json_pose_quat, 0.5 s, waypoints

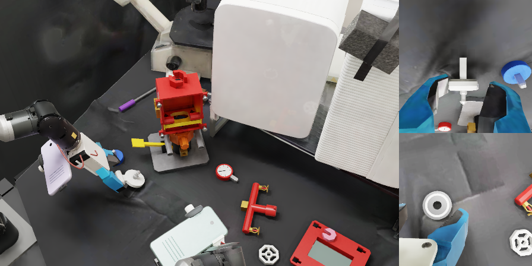R 190 -237 55, 28 36 -89, 92 -38 13, 77. L 290 89 49, 29 -19 -94, 56 83 1, 54. Camera -191 -482 1119, 53 34 -78, 54 -84 0
{"right": {"position": [0.190, -0.237, 0.055], "rotation": [0.072, -0.799, -0.552, -0.225], "gripper": 0.077}, "left": {"position": [0.290, 0.089, 0.049], "rotation": [0.171, 0.291, 0.940, -0.047], "gripper": 0.054}}

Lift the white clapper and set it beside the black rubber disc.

{"right": {"position": [0.190, -0.236, 0.055], "gripper": 0.078}, "left": {"position": [0.292, 0.086, 0.043], "rotation": [0.172, 0.292, 0.940, -0.050]}}
